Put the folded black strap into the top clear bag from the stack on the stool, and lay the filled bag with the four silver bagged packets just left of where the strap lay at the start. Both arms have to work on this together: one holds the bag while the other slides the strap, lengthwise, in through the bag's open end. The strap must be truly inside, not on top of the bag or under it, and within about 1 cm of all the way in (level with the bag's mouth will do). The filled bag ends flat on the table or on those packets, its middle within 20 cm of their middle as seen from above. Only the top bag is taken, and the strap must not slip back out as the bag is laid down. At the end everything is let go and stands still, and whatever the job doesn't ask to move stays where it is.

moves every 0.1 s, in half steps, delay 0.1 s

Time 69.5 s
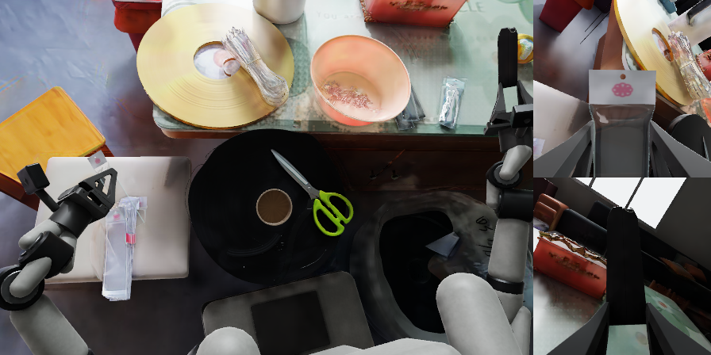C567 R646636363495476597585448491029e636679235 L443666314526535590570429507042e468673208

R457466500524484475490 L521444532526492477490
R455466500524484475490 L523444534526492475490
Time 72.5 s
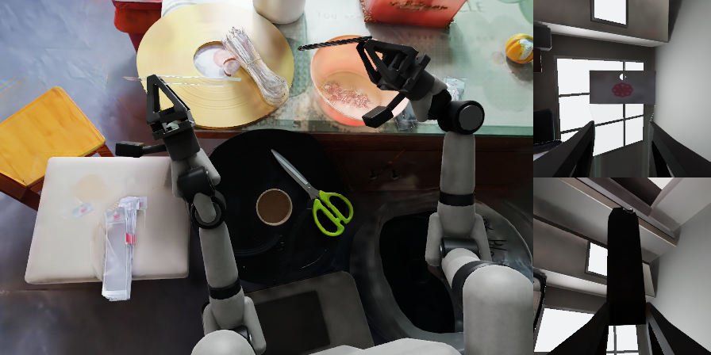C567 R556614359411466532508421439029e618668276 L469628344459449576502417445042e510689233

R457488498510500492490 L511482507510492492490
R466494496507498496490 L511484507511490490490
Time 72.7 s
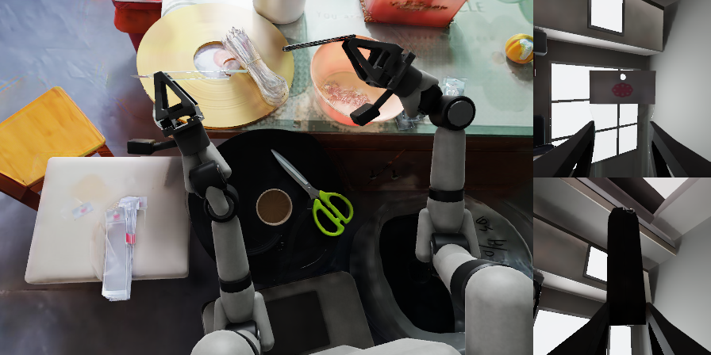C567 R550614359410469531504423436029e614668278 L471627346455448572500419442042e514689235

R468498497505500495490 L514484509513488489490
R466498494505500497490 L522482513513490489490
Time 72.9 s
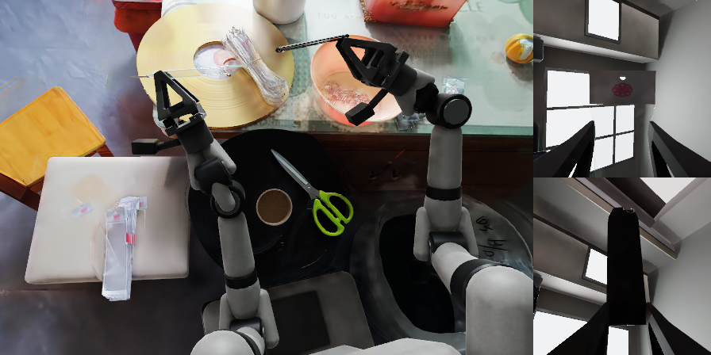C567 R547614359409471530503424435029e613668278 L472627346450448569500420439042e516688237

R480494497e476504505 L507484506510492492490
R482496498e474506504 L507484504508494494490
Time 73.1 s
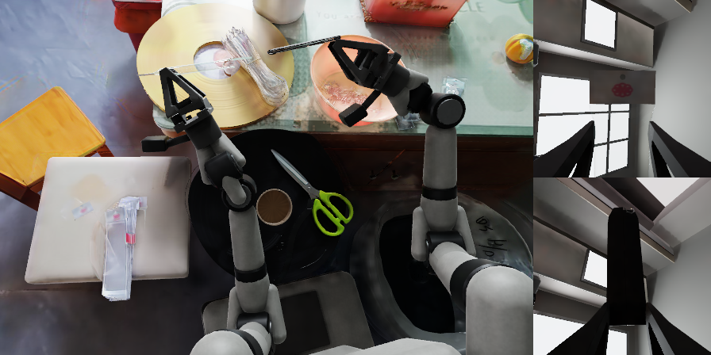C567 R544614358409471530502425434029e611668279 L474626347446447565499423437042e519687240

R482498496 L506488501505494495490
R486500499 L511486505505498497490
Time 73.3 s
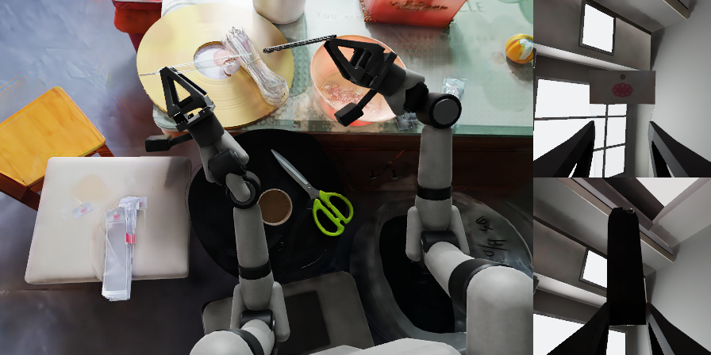C567 R542614358409470529503426433029e609668279 L474626347443448563498424436042e521686241

R488504499 L505486503504498499490
R484504496 L505488503505496497490
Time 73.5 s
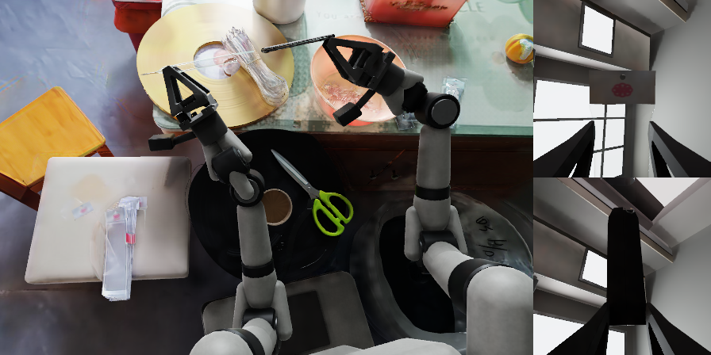C567 R541614357409471529502426433029e608669279 L474626348442448563498424435042e522686241

R486502499 L507486504507496497490
R486502499e479506501 L509486504507498497490
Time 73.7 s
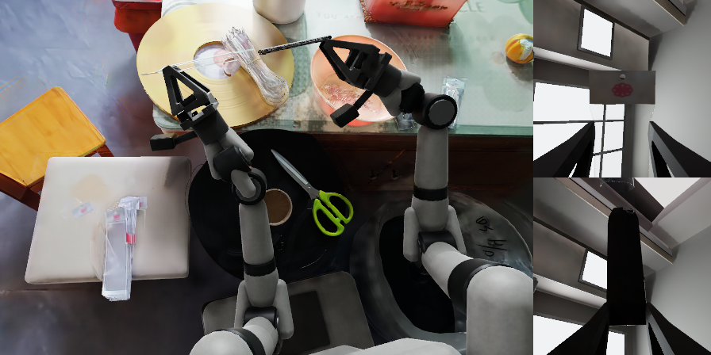C567 R540614357409471529503426433029e607669279 L475626348441448561498425434042e523686242

R492502500e479506501 L504488501
L504488501
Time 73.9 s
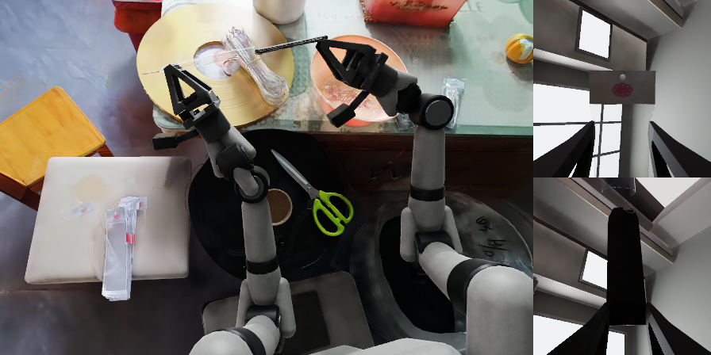C567 R538614357409471529503426433029e606669279 L475625348440448560497426433042e523685243

R503500503 L502490500
L502490500
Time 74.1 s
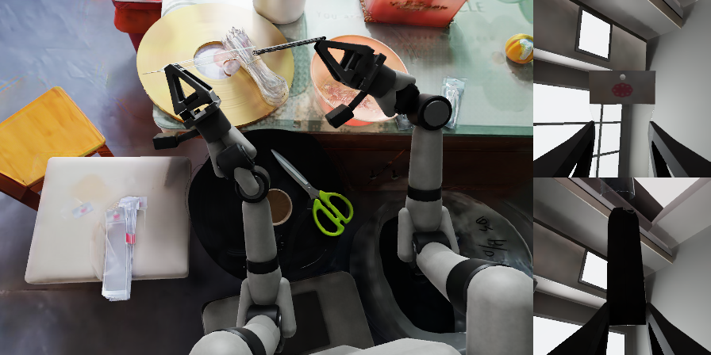C567 R538614357409470529503426433029e605670279 L475625348440448560497426433042e524685243

L502492500
L502496500
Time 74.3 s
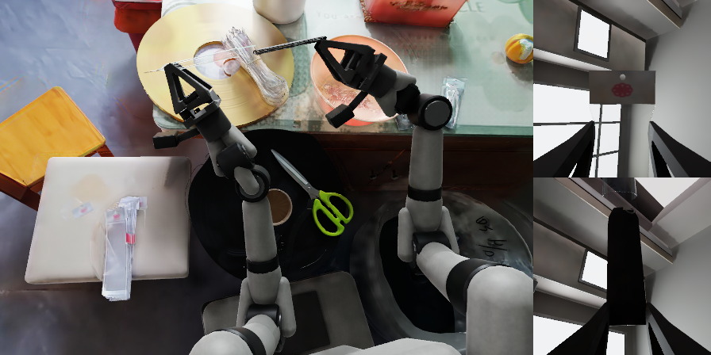C567 R538614357409470529503426433029e605670279 L475625348440447560497426432042e523685243

hold
hold
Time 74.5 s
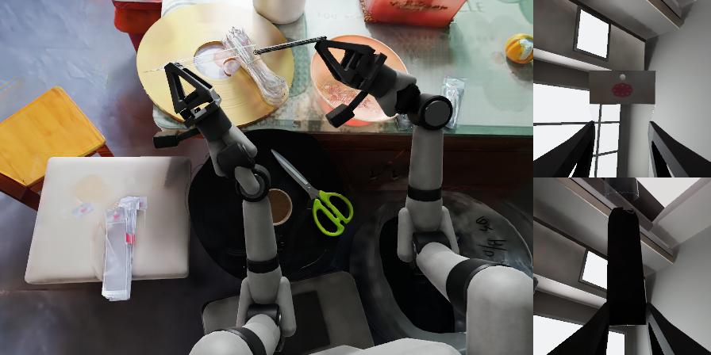C567 R538614357409471529502426433029e605670279 L475624348440447560497426432042e523685243

hold
R501494504501500496490
R502488509501500494490
R494488507
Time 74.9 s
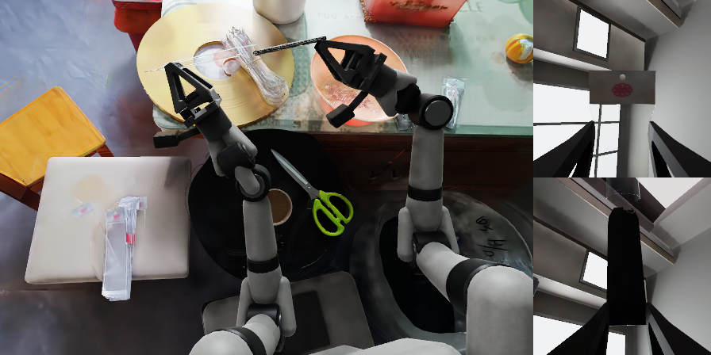C567 R538614357409472529501426433029e605669279 L476624348440447560497427432042e524685243

R487494501
R488502499
